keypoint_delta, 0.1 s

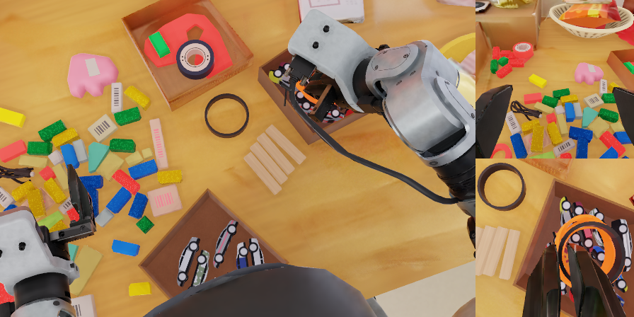R 89 658 241, -44 85 28, 55 2 83, 7. L -211 600 112, -26 28 92, 96 1 27, 82. Camera 730, 0 97 23, 100 0 0

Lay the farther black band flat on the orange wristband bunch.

R501500502492499491507499513 L500500500
